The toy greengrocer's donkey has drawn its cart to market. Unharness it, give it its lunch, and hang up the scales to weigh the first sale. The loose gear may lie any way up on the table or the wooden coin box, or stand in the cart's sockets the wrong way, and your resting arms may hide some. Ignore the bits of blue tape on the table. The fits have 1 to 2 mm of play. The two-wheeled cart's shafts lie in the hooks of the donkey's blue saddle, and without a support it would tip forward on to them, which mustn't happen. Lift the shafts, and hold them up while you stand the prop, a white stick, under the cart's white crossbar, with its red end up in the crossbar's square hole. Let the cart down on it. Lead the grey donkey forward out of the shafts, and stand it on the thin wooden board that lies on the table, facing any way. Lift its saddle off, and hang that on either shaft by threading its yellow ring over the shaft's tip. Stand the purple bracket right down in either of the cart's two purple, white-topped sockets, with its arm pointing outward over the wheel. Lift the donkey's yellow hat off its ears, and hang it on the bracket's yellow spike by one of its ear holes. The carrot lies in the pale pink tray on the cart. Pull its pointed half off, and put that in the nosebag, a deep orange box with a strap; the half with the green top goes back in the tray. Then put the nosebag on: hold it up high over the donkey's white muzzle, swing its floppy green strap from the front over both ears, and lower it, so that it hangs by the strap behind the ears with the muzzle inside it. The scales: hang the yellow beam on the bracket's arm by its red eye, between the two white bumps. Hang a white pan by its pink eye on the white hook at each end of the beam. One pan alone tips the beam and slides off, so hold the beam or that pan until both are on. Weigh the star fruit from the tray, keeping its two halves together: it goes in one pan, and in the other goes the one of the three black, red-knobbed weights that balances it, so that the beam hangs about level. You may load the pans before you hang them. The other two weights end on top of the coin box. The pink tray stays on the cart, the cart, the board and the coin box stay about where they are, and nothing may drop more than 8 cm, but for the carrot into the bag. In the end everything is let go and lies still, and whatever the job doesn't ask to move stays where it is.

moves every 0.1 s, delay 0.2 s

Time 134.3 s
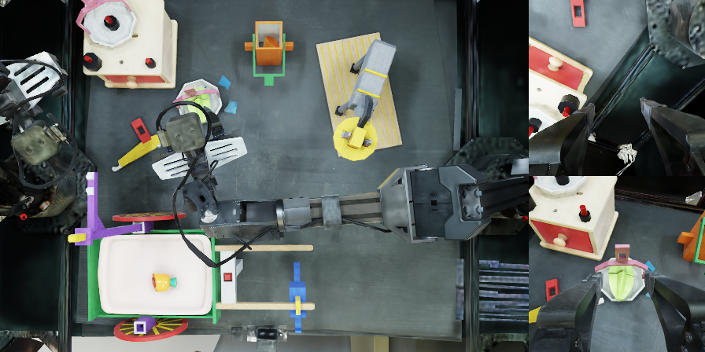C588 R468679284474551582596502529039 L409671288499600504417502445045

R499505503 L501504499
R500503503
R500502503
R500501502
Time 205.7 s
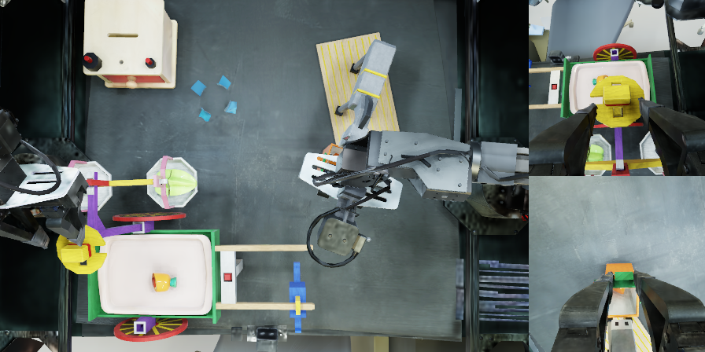C588 R531678250492596475406500533017 L434632234511568428401513497041

R508501523 L499495505
R505501516 L499498501
R503501509
R502501504
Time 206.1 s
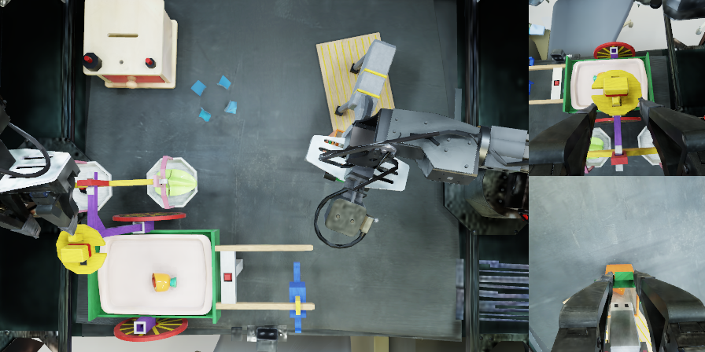C588 R533677256492597475406500533017 L434630236511568428401513497041

R502501503
R502501503
R501500503
R501501503
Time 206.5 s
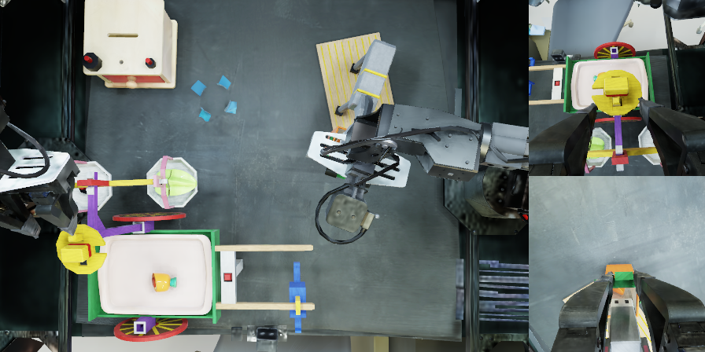C588 R533678256492597475406500533017 L434630236511568428401513497041

R500500503
hold
hold
hold
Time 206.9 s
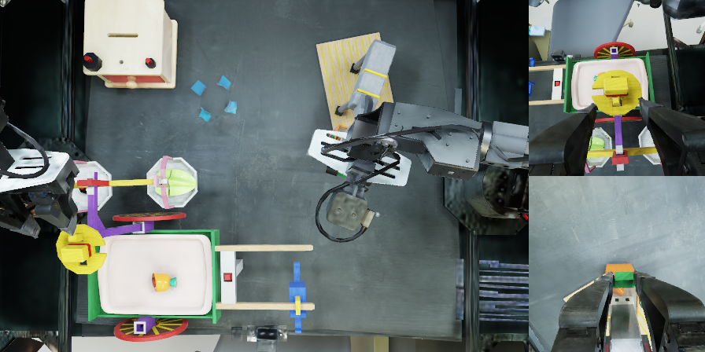C588 R534678257492597476406501533017 L434629236511568428401514498041

hold
R501492503496500501490
R502483505491500503490
R501475507488501505490
R500469507487501506490
R499468506487500507490
